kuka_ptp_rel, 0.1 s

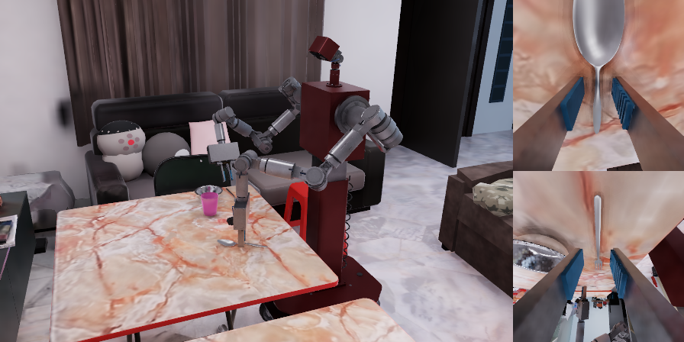R joints 137 -83 77 80 52 -111 -60, 391 -252 68, 0 55 -84, -100 0 0, 32. L joints -135 -89 138 -62 -32 94 -16, 492 252 15, 1 -1 -100, -42 -91 1, 32. Camera 958 1674 834, -32 -88 -34, -94 35 0

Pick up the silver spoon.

R: GRIP(32.2)
L: PTP_REL {A1 0.14, A2 0.00, A3 0.03, A4 0.43, A5 0.11, A6 -0.48, A7 0.18}
L: GRIP(24.9)
